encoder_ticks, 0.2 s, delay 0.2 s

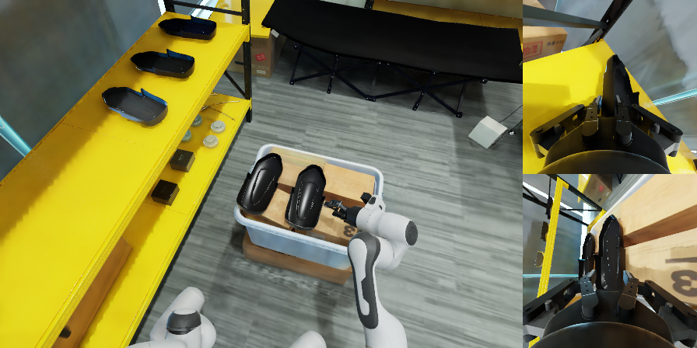R joints 60 -43 -47 -106 7 111 -24, 495 -224 660, 39 68 -62, -1 -67 -74, 55. L joints 73 -40 41 -90 -7 112 -60, -315 611 816, 9 87 -48, 67 30 68, 28. Camera -130 -145 1715, 54 18 -82, 31 -95 0
2728,1558,1509,842,2130,3315,1777,55,2880,1591,2518,1027,1971,3320,1362,28

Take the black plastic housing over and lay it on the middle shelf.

2728,1558,1509,842,2130,3315,1777,55,2893,1567,2509,981,1969,3340,1370,0
